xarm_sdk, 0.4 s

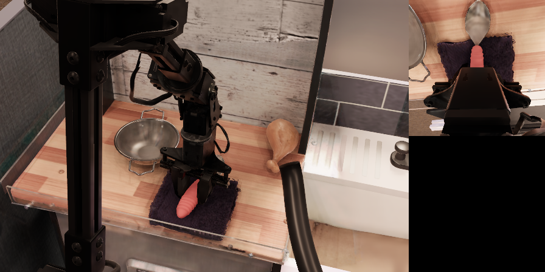R 257 -11 24, -10 1 -100, -10 -99 0, 22. Camera -211 -176 560, 71 23 -66, 30 -95 0
arm.set_servo_cartesian([256.8, -11.4, 23.7, -179.8, 5.7, -6.0])
arm.set_gripper_position(370)

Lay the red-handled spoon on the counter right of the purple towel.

arm.set_servo_cartesian([260.3, -11.4, 55.5, -179.9, 5.0, -5.6])
arm.set_gripper_position(0)
